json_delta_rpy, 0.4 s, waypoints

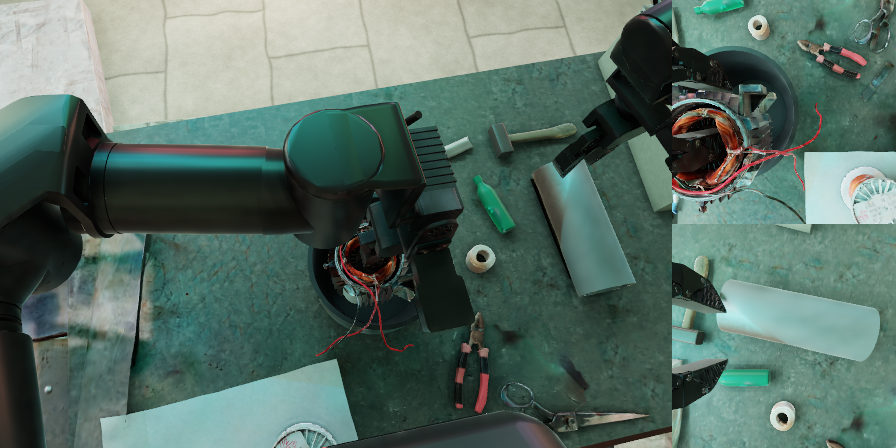R 475 -423 177, 0 0 -100, -32 95 0, 52. L 323 -76 248, -1 0 -100, -12 99 0, 42. Camera 166 20 870, 33 -3 -94, -10 -100 0

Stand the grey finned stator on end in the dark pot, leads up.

{"right": {"position": {"x": 0.1, "y": 0.0, "z": 0.0}, "rotation": {"roll": 0.1, "pitch": -0.1, "yaw": 0.1}, "grip": 0.51}, "left": {"position": {"x": 10.1, "y": -7.3, "z": 1.4}, "rotation": {"roll": -0.1, "pitch": -0.5, "yaw": 0.0}, "grip": 0.00}}
